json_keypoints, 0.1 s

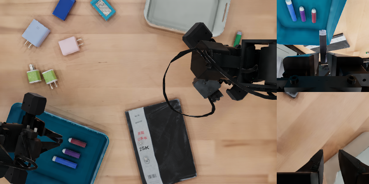R 41 -154 118, 9 31 -95, 70 65 28, 20. L -130 174 144, -19 -68 -71, 96 -27 1, 14. Camera 4 -3 858, -4 -1 -100, -1 -100 1
{"right": {"points": [30.6, -191.0, 231.7, 27.4, -167.1, 112.5, 55.4, -141.1, 123.6]}, "left": {"points": [-107.9, 255.5, 229.2, -113.7, 169.1, 144.4, -146.8, 178.5, 144.0]}}

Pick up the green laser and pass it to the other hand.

{"right": {"points": [46.4, -215.7, 218.6, 44.7, -197.6, 98.2, 70.1, -167.3, 109.4]}, "left": {"points": [-117.9, 256.7, 232.5, -131.4, 183.2, 138.1, -150.5, 189.2, 138.2]}}
